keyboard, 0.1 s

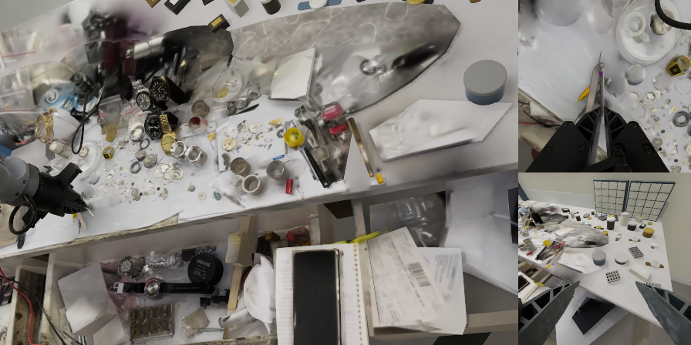R 167 541 263, -33 61 72, 91 0 42, 82. L -693 691 318, -4 100 4, 72 0 69, 4. Camera 706, -37 84 40, 91 41 0

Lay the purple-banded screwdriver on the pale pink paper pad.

L> r3 x4
